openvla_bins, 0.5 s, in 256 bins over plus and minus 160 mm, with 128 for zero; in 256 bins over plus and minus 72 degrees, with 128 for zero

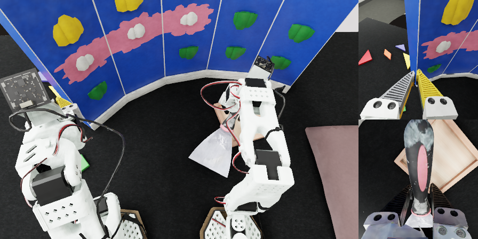R 130 -11 560, -2 26 97, 88 46 -10, 20. L -172 -23 379, -32 -56 77, 94 -31 17, 0. Camera 573, 2 -42 -91

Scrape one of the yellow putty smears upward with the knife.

115 127 121 135 119 94 0 133 129 124 127 129 129 0
